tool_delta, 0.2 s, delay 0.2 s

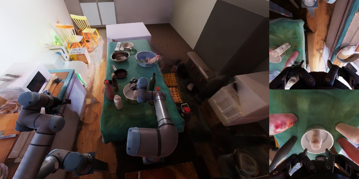R 28 862 696, -13 87 48, -97 0 -26, 72. L -546 711 427, -6 89 45, -99 1 -17, 88. Camera 1110, 0 78 62, 100 0 0

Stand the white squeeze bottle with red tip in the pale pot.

R510644490485500474499
